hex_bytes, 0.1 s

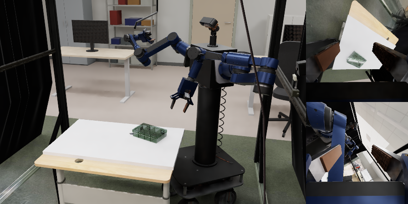R -9 298 2343, 48 -17 -86, -51 -85 -11, 66. L 137 592 1496, -35 94 -1, -92 -35 -18, 70. Camera 882, 0 34 94, 100 0 0

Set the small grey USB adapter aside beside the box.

8197F97E880F8917AF2047CD7EC82D8107F67E4159
